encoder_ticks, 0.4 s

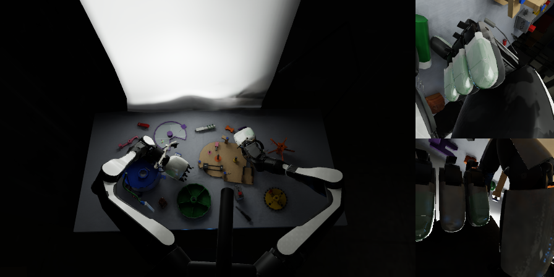R joints -30 -76 65 87 34 -152, 472 -104 22, -11 41 -91, -97 -26 0, 0, tips 44 82 60, 46 62 67, 19 76 -1, 32 72 -13, 47 73 -29. L joints 45 -65 91 98 -79 34, 339 206 10, -12 6 -99, -41 -91 0, 15, tips 16 -91 64, 20 -53 70, 9 -76 -4, 27 -74 -14, 44 -77 -30. Camera -31 42 1209, 42 2 -91, 5 -100 0
1707,1183,2789,3043,2432,314,0,44,82,60,46,62,67,19,76,-1,32,72,-13,47,73,-29,2562,1303,3083,3168,1154,2432,15,16,-91,64,20,-53,70,9,-76,-4,27,-74,-14,44,-77,-30

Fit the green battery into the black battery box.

1707,1183,2789,3043,2432,314,0,44,82,60,46,62,67,19,76,-1,32,72,-13,47,73,-29,2502,1367,2990,3194,1204,2339,0,16,-91,64,20,-53,70,9,-76,-4,27,-74,-14,44,-77,-30
